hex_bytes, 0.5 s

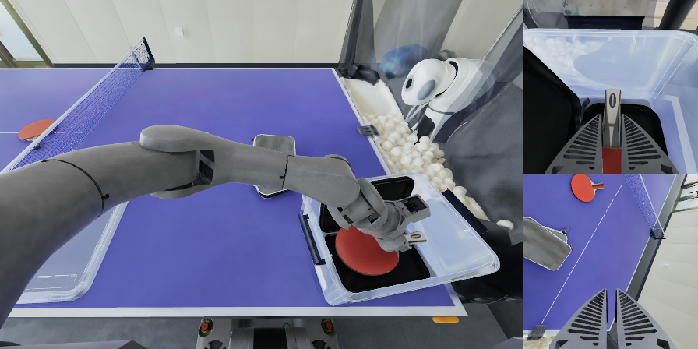R 87 70 644, -29 73 62, -44 -68 59, 14. L 398 569 257, 67 73 12, 19 -1 -98, 31. Base. Head 0 48. Camera 650, 0 75 66, 100 0 0

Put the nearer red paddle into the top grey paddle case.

800800800800800800E327808828797E2874830FFF800800800800800
